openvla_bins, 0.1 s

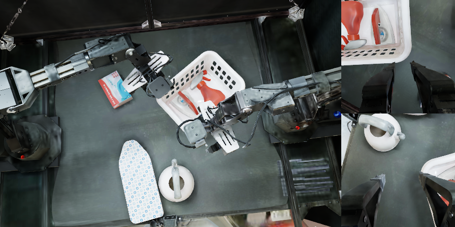R 97 81 813, -34 49 80, -44 -84 32, 50. L -47 -85 884, 29 40 87, -76 64 -4, 23. Camera 1018, -1 -24 -97

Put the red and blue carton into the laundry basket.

122 123 129 126 127 127 182 119 128 130 135 126 131 74
